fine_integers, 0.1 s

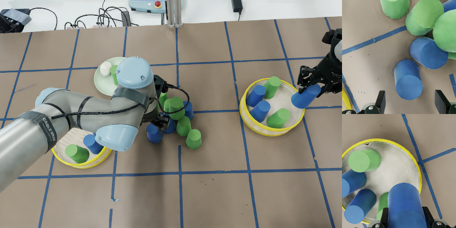R 519 -414 197, 0 0 -100, -34 -94 0, 47. L 458 92 116, 0 1 -100, -34 -94 -1, 68. Camera 188 -5 813, 40 4 -91, -2 -100 -5
51860,-41377,19734,30920,-5451,-9,4716,45797,9177,11568,-30879,5440,25,6765

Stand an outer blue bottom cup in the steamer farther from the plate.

51853,-41450,19417,30918,-5461,-20,805,45769,9086,11423,-30899,5436,-2,6788
